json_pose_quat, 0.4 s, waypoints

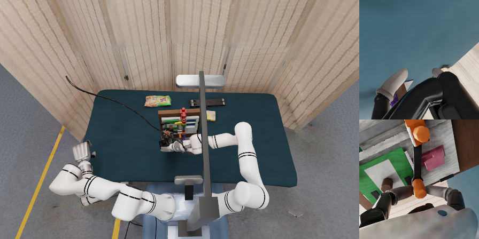R 413 105 183, 96 27 -9, -19 36 -91, 18, tips 14 96 115, 4 117 149, -8 78 94, -25 82 77, -43 76 77. L 325 535 175, 55 -35 -76, 82 41 41, 35, tips 20 93 120, 44 123 143, 34 75 79, 51 74 70, 61 80 51. Camera -129 49 1255, 51 -2 -86, -2 -100 0
{"right": {"position": [0.413, 0.105, 0.183], "rotation": [0.609, -0.485, 0.557, -0.289], "gripper": 0.018, "thumb": [0.014, 0.096, 0.115], "index": [0.004, 0.117, 0.149], "middle": [-0.008, 0.078, 0.094], "ring": [-0.025, 0.082, 0.077], "little": [-0.043, 0.076, 0.077]}, "left": {"position": [0.325, 0.535, 0.175], "rotation": [0.347, 0.544, 0.763, 0.021], "gripper": 0.035, "thumb": [0.020, 0.093, 0.120], "index": [0.044, 0.123, 0.143], "middle": [0.034, 0.075, 0.079], "ring": [0.051, 0.074, 0.070], "little": [0.061, 0.080, 0.051]}}

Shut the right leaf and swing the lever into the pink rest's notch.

{"right": {"position": [0.412, 0.108, 0.177], "rotation": [0.592, -0.510, 0.543, -0.309], "gripper": 0.000, "thumb": [0.014, 0.096, 0.116]}, "left": {"gripper": 0.040}}
